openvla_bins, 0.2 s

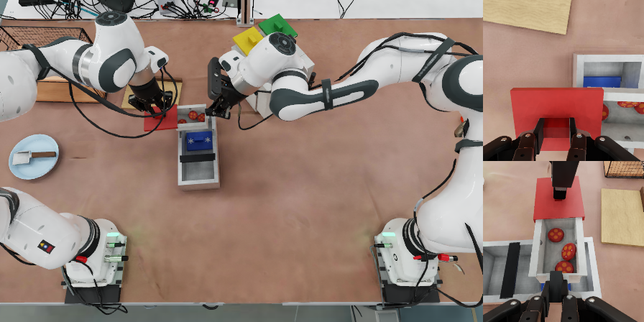R -96 -165 953, -57 32 76, -6 -94 35, 17. L -273 -157 954, 5 45 89, 100 -9 -1, 32. Camera 1044, 0 -34 -94

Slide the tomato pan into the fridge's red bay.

128 128 128 128 128 128 0 131 128 128 128 130 129 1
